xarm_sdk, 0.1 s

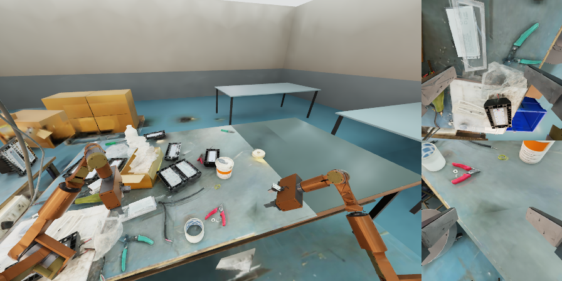R 654 -279 135, 31 56 -77, 87 -49 -1, 84. L 613 393 165, 1 -1 -100, -90 -44 0, 84. Base. Head 0 31. Camera 202 -1 716, 86 0 -50, -1 -100 -1
right.set_servo_cartesian([653.8, -278.8, 135.0, -179.6, -39.6, 60.2])
right.set_gripper_position(848)
left.set_servo_cartesian([612.9, 392.9, 164.5, -180.0, -0.8, -63.9])
left.set_gripper_position(847)
base.move(0.0, 0.0, 0.0)
head.move(0.0, 30.6)

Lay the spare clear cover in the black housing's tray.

right.set_servo_cartesian([653.6, -278.5, 134.9, -179.6, -39.6, 60.3])
left.set_servo_cartesian([613.1, 392.9, 164.6, -180.0, -0.8, -63.9])
base.move(9.3, -0.6, -0.1)
